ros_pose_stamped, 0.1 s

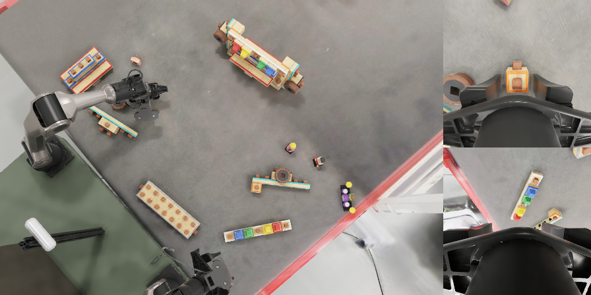R 197 -348 213, 55 -12 -83, 23 97 1, 71. L 380 241 21, 10 14 -98, 82 -57 0, 50. Camera 304 -226 1498, 10 10 -99, 74 -68 0
right_pose: {position: {x: 0.1969, y: -0.3479, z: 0.2132}, orientation: {x: 0.113, y: 0.949, z: -0.028, w: 0.294}}
right_gripper: {position: 0.0715}
left_pose: {position: {x: 0.3801, y: 0.2408, z: 0.0210}, orientation: {x: -0.882, y: -0.462, z: -0.076, w: 0.041}}
left_gripper: {position: 0.0504}

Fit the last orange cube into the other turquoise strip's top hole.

right_pose: {position: {x: 0.1969, y: -0.3476, z: 0.2132}, orientation: {x: 0.114, y: 0.949, z: -0.027, w: 0.294}}
right_gripper: {position: 0.0719}
left_pose: {position: {x: 0.3801, y: 0.2408, z: 0.0211}, orientation: {x: -0.882, y: -0.462, z: -0.076, w: 0.041}}
left_gripper: {position: 0.0464}
